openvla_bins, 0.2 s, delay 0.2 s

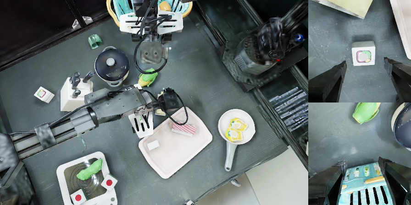R -5 -175 584, 0 23 97, -100 2 0, 44. L -54 46 663, -1 24 97, 27 93 -23, 54. Camera 700, 0 -23 -97

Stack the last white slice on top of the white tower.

128 128 128 128 128 128 187 128 130 134 128 128 128 234
